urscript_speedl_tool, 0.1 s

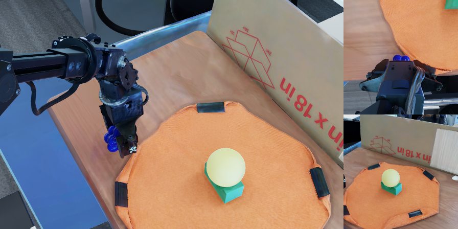R -76 526 384, 1 100 1, 46 0 -89, 48. Camera 580, 0 78 63, 100 0 0

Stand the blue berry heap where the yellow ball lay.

speedl(in_tool([-0.041, -0.145, 0.059, -0.03, 0.03, -0.01]), a=5)
rq_move(134)
